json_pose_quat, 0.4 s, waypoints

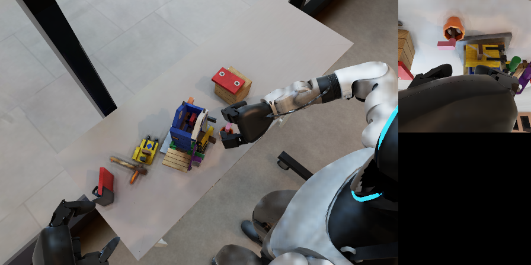R 281 -71 107, 61 14 -78, -24 97 -1, 34, tips -21 65 130, -22 106 124, -51 43 53. L 295 280 221, -1 -77 -64, 99 -10 10, 65, tips 22 39 129, 20 110 127, 47 33 51. Camera 134 191 719, 28 -30 -91, -73 -68 0
{"right": {"position": [0.281, -0.071, 0.107], "rotation": [0.332, -0.114, 0.936, 0.037], "gripper": 0.034, "thumb": [-0.021, 0.065, 0.130], "index": [-0.022, 0.106, 0.124], "middle": [-0.051, 0.043, 0.053]}, "left": {"position": [0.295, 0.280, 0.221], "rotation": [0.319, 0.686, 0.590, -0.283], "gripper": 0.065, "thumb": [0.022, 0.039, 0.129], "index": [0.020, 0.110, 0.127], "middle": [0.047, 0.033, 0.051]}}

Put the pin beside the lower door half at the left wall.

{"right": {"position": [0.275, -0.108, 0.088], "rotation": [0.202, -0.146, 0.967, 0.055], "gripper": 0.052, "thumb": [-0.021, 0.060, 0.131], "index": [-0.024, 0.110, 0.125]}, "left": {"rotation": [0.318, 0.686, 0.590, -0.284], "gripper": 0.071, "thumb": [0.022, 0.040, 0.129], "index": [0.020, 0.109, 0.127]}}
